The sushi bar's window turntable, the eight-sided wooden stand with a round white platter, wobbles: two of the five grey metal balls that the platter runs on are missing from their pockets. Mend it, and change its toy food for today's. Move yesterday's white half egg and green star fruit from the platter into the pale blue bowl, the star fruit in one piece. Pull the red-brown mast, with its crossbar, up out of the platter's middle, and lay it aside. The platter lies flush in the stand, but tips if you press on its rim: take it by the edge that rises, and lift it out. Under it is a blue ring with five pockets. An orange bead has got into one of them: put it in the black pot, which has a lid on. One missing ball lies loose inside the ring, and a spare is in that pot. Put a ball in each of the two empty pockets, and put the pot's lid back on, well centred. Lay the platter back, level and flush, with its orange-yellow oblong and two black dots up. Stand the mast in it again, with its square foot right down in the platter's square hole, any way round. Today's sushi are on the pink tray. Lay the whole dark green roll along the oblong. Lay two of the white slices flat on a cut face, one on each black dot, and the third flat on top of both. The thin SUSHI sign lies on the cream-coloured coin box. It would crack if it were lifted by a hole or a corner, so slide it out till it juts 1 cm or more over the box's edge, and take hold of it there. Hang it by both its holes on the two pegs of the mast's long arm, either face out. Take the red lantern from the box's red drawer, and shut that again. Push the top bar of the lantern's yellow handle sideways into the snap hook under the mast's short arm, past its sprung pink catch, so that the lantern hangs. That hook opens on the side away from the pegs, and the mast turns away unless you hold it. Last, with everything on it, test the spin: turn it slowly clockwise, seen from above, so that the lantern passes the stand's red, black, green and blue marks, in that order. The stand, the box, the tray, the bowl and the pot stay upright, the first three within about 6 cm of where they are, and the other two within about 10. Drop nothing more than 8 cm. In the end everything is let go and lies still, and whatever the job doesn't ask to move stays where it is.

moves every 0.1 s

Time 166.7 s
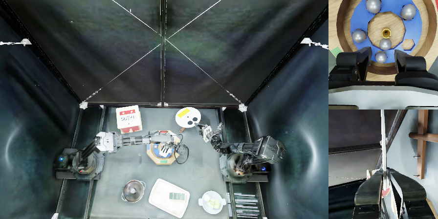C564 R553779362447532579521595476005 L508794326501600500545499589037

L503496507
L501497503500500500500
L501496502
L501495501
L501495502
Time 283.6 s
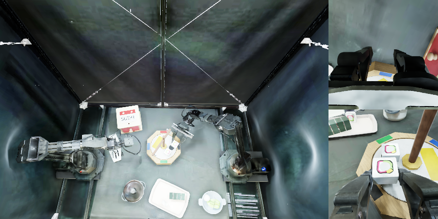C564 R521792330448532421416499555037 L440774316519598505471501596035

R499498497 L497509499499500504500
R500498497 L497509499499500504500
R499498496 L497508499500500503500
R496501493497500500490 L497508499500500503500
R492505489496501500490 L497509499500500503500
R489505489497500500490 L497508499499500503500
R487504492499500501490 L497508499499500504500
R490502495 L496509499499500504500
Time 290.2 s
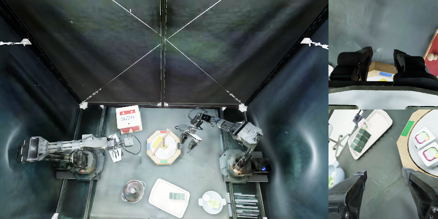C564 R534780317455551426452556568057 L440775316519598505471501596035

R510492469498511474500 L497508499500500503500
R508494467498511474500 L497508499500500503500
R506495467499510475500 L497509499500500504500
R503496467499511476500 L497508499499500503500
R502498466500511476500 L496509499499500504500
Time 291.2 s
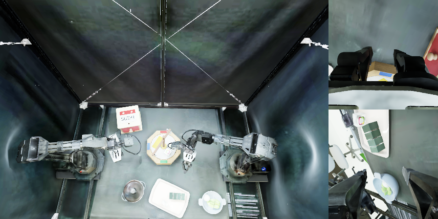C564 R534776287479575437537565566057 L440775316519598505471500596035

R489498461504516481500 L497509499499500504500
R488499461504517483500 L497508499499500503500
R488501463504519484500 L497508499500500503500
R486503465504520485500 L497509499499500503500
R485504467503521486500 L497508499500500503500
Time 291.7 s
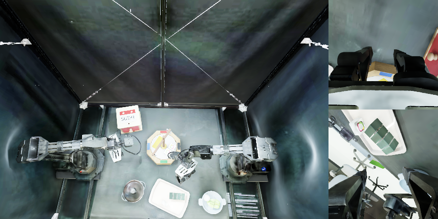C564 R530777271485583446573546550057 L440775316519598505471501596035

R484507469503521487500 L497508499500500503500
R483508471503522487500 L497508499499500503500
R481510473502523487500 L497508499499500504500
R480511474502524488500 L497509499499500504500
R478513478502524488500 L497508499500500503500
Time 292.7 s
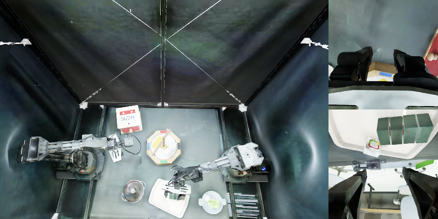C564 R513787252483590460597507476057 L440775316519598505471501596035

R476517484500525493500 L497508499499500503500
R475516484499525494500 L497508499500500503500
R483511489500515497500 L497509499500500504500
R492505496500506500500 L497509499500500504500
R496500499 L497508499499499503500
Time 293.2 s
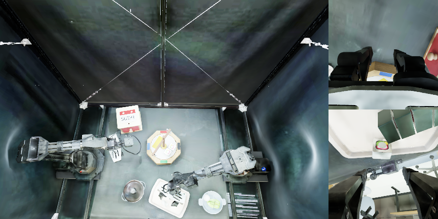C564 R506792248480591464588500452057 L440775316519598505471500596035

R498500499 L497508499499499503500
R498500500 L497509499499500504500
R498500500 L497508499500500503500
R498500500 L497508499500500503500
R498500499 L497508499499500503500
R498500499 L497509499499500504500
L497509499499499504500
L497508499500500503500
L497508499500500503500
L497508499500500503500
L497508499499499503500
L497508499499500503500
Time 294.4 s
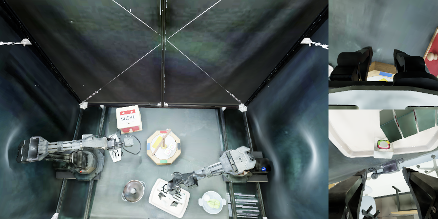C564 R506792248479591464587501451057 L440775316519598505471500596035

L497508499499500503500
L497508499500500503500
L497508499500500503500
L497509499500500504500
L496509499499500504500
L497508499499499504500
L497508498499499503500
L497508498499500503500
L497509499500500503500
L497509499500500503500
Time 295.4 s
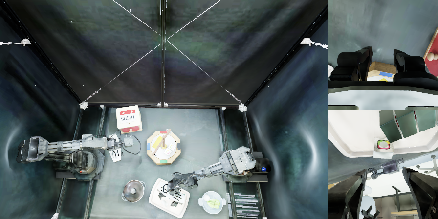C564 R506792248479591464587501451057 L440774316519598505471500596035

L497508499499500503500
L497509499499500504500
L497508498499500504500
L497508499500500504500
L497508499500499503500
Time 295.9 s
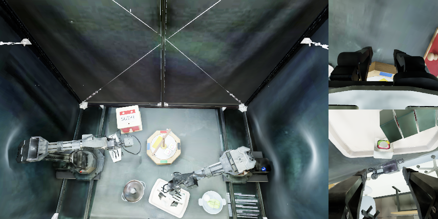C564 R506792248479591464587501451057 L440774316519598505471500596035

L497509499500500503500
L497509499499500503500
L497508499499500503500
L497509499499500504500
L497509499500500504500
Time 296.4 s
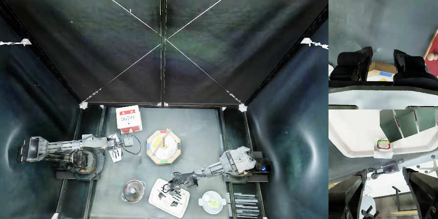C564 R506792248479591464587501451057 L440774316519598505471501596035

L497508499500500504500
L497508499499500504500
L497508499499500503500
L497508499499500503500
L497508499500500503500
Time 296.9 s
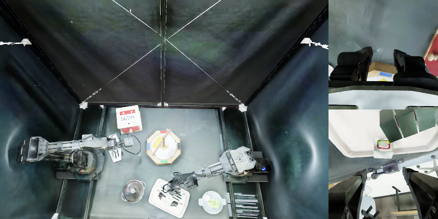C564 R506792248479591464587501451057 L440774316519598505471501596035

L497508499500500503500
R500501500 L497509499500500503500
R501505499 L497508499500500503500
R501506499500499500500 L497508499499500504500
R502508498 L497509499499500504500
R502508499 L497509499499500504500
R503509499 L497508499500500503500
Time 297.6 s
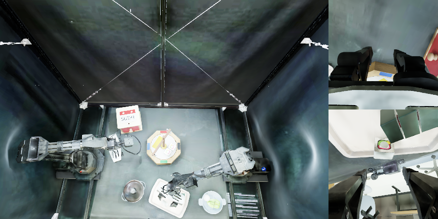C564 R505793247479591464588501452057 L440775316519598505471501596035

R504509499501499498500 L497507499
R504511500 L497508499499500503500
R504510500 L497508499500500503500
R503507501 L497508499499500503500
R503507501 L497508499499500503500
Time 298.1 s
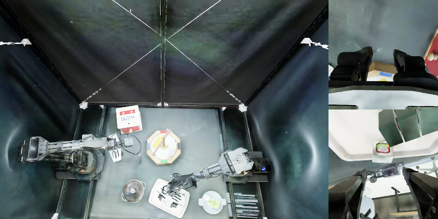C564 R505795246480591464588501452058 L440775316519598505471501596035

R503509501 L497508499499500504500
R503510500 L497508499500500503500
R505511500 L497508500500500503500
R505511501 L497509499500500503500
R506512501 L497509499499500504500
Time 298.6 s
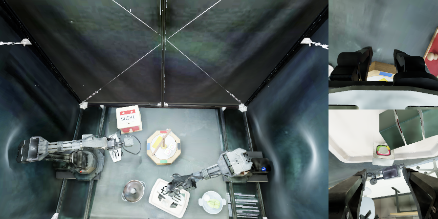C564 R505797246479591464588501452058 L440775316519598505471500596035

R505512501 L497508499499500504500
R505512501 L497508499499499504500
R506511501 L497508499500500503500
R505510501 L498508499
R505510500 L497509499500500503500
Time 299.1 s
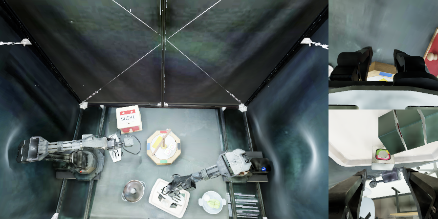C564 R505800246479591464588501452058 L440775316519598505471500596035

R504511501 L497508499499500503500
R504511501 L497508499499500503500
R506511500 L497508499499500504500
R505510501 L497508499500500504500
R504510501 L497508499500500503500
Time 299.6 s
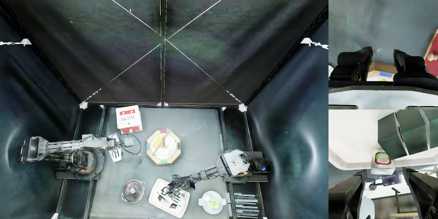C564 R505802245479591464588501452058 L440775316519598505471500596035

R505512501 L497508499500500503500
R504512501 L497508499499500503500
R505511500 L497508499499500503500
R505511499 L497508499499499503500
R504509500 L497509499500500503500
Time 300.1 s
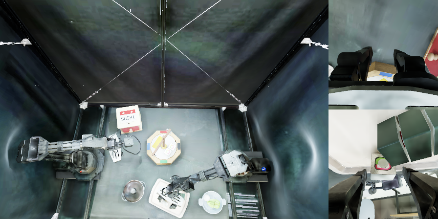C564 R505805245480591464588501452058 L440775316519598505471501596035

R504507501 L497508499500500503500
R505506501 L497508499500500504500
R504505501 L497508499499499504500
R504505502 L497508499499500503500
R504504502501499499492 L497508499499500503500
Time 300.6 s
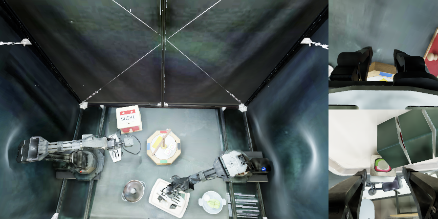C564 R505806244480591464588501452056 L440775316519598505471501596035

R504503502501499498492 L497508499500500503500
R502502502500500499484 L497508499500500503500
R499500503500501500484 L497508499500500503500
R498499503500501500484 L497508499499500503500
R498499503500501500484 L497508499499500503500
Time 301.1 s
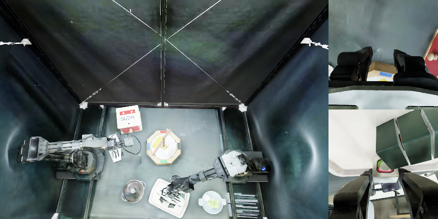C564 R505806244480591464588500452038 L440775316519598505471501596035

R498499502500501500484 L497509499500500504500
R498500503500501500492 L497508499500500503500
R499500503500501500492 L497508499500500503500
R499500502500500500492 L497508499499500503500
R499500503 L497508499499500503500
R500500503 L497508499499499503500
R499500503 L497508499500500503500
R499500503 L497508499500500503500
R500501503 L497508499500500503500
R498499503 L497508499499500504500
R498499503 L497508499499499504500
R499500502 L497508499499499503500
R499500502 L498508499
R499500502 L497508499500500503500
R498499502 L497509500500500503500
R499500503 L497508499499500503500
R499499503 L497508499499500504500
R499499503 L497509499500500504500
R499499503 L497508499500500503500
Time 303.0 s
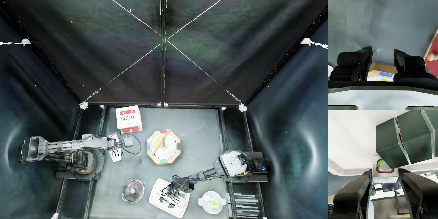C564 R505806244480591464588500452037 L440775316519598505471500596035

R499500503 L497508499500500503500
R500501502 L497508499499499503500
L497508499499499503500
R499500502 L497508499499500503500
R500501502 L497508499499500503500
R497481503500501501490 L497508499500500503500
R495463505500502502490 L497508499500500503500
R496455512504500502490 L497509499500500504500
R496456520507498502490 L497508499499500503500
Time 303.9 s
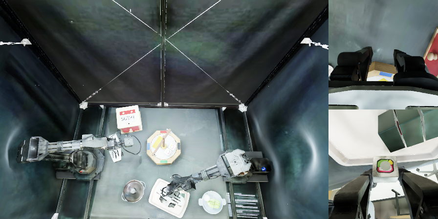C564 R505797246481593467588501453037 L440775316519598505471500596035

R499466530511495501490 L497508499499499504500
R500472538515494500490 L497508499499499503500
R501476541517494499490 L497508499500500503500
R502478541518494498490 L497508499500500503500
R503477539519494498490 L497508499499500503500
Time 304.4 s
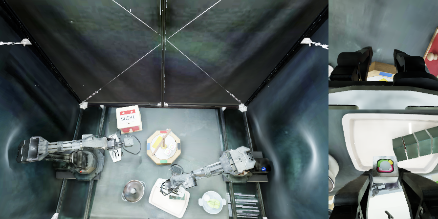C564 R507789261488599488593507464037 L440775316519598505471500596035

R503478537520495498490 L497508499499500503500
R503483535521496497490 L497508499499499503500
R505488535522497496490 L497508499500500503500
R505489535522497495490 L497508499500500503500
R504490534523497494490 L497508499500500503500
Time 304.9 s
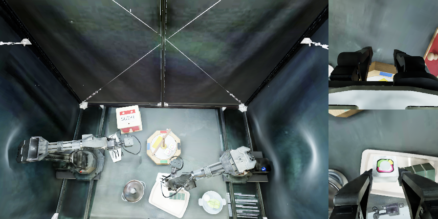C564 R510784277495598519595510472037 L440774316519598505471500596035

R504493533521499494490 L497508499499500503500
R504493530520499494490 L497509499499499504500
R503495529519500494490 L497509499500500504500
R503495528520500494490 L497508499500500503500
R503496528520500494490 L497508499499500503500
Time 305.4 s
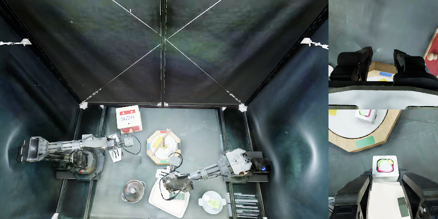C564 R512782290505588546596508475037 L440774316519598505471500596035

R504496528520501494490 L497508499499499503500
R504496530520501494490 L497509499499499504500
R503496530520502493490 L497509499500500504500
R503497532520503493490 L497509499500500504500
R503496532521504493490 L497508499500500503500
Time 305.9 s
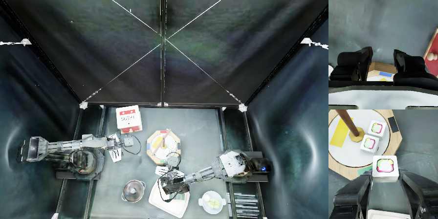C564 R514781302515571569597504475037 L440774316519598505471500596035

R504496532521504493490 L497508499499499503500
R504495531521505493490 L497509499499499503500
R503496530520505493490 L497509499499500504500
R503497529519505494490 L497508499499500503500
R501501527514503496490 L497508499499500503500
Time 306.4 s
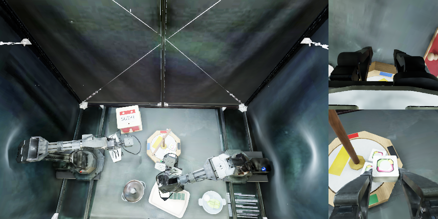C564 R516782313526547584596500470037 L440774315519598505471501596035

R500504524510502497490 L497508499500500503500
R499504518506502498490 L497508499500499503500
R500504514504501499490 L497509499500500504500
R500504513503501500490 L497508499499500503500
R499504511 L497508499499500503500
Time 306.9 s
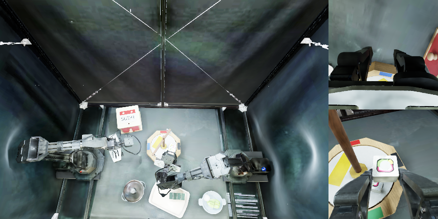C564 R515784319528542586595500469037 L440774316519598505471501596035

R500504511 L497508499499500503500
R501504509 L497508500500500503500
R501504509 L497508499500500503500
R501503508 L497508500500500503500
R501500506 L497508499499500503500
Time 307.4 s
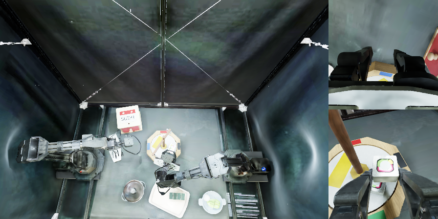C564 R514786320528542586595500469037 L440774316519598505471501596035

R502499503 L497509499500500504500
R502498503 L497508499500500504500
R502498503 L497508499499500504500
R502498503 L497508499499500503500
R501499503 L497508499499500503500
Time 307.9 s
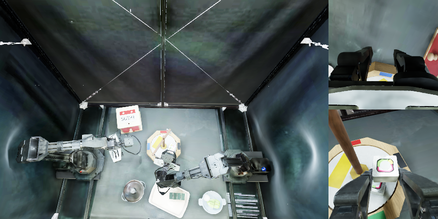C564 R514786320528542586595500469037 L440775316519598505471501596035

R501498502 L497509499500500503500
R501498503 L497509500500499504500
R501498503 L497508499500500503500
R501498503 L497508499499500504500
R501498502 L497509499499500504500
R502498502 L497508499499500503500
R501498503 L497508499500500503500
R501498503 L497509499500500503500
R501498503 L497509499499500503500
R501498503 L497508499499500503500
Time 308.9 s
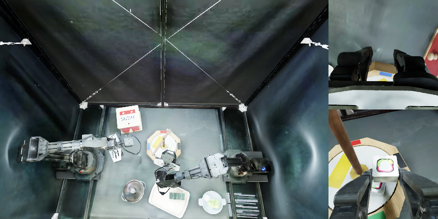C564 R514786320528542586595500469037 L440774316519598505471501596035

R501498502 L497509499499500504500
R501499502 L497509499500500504500
R501499501 L496509499500500504500
L497508499499500504500
R501501502 L497509499499499504500
R501501502 L497508499499500503500
L497508499500500503500
L497509499500500504500
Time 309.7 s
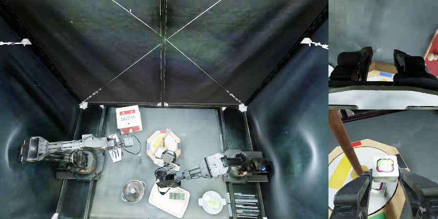C564 R514786321528541587595501469037 L440775316519598505471500596035

L498508499500500503500
L497508499499499503500
L498508499499499503500
L497508499499500503500
L497509499499500503500
L497508499499499503500
L497509499500500504500
L497508499500500504500
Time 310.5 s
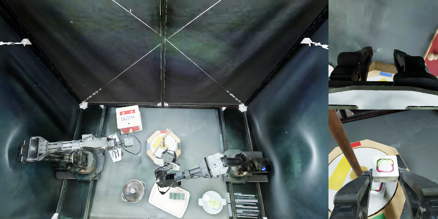C564 R515786321529541587595500469037 L440774316519598505471501596035

L497508499500500503500
L497508499499499503500
L497508499499499503500
L497509499499500504500
L497508499499500503500
L497508499500500503500
L497509499500500504500
L497508499500500503500
L497508499499499503500
